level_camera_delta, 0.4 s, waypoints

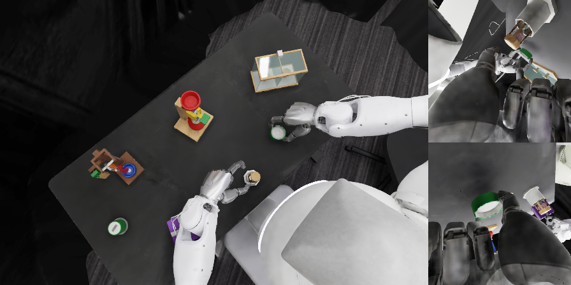R 257 949 228, -29 92 -27, 65 -2 -76, 55, tips -51 -65 201, -51 -133 201, -22 -77 98, -3 -78 93, 16 -85 82. L 103 876 49, 77 60 20, -25 -1 97, 53, tips -54 62 200, -54 124 199, -28 75 100, -8 77 94, 9 86 86. Camera 996, 0 98 19, 100 0 0

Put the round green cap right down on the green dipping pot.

R455472471460513526487t500500500r500500500 L456452537521456500524t495490500i494514500r500500500
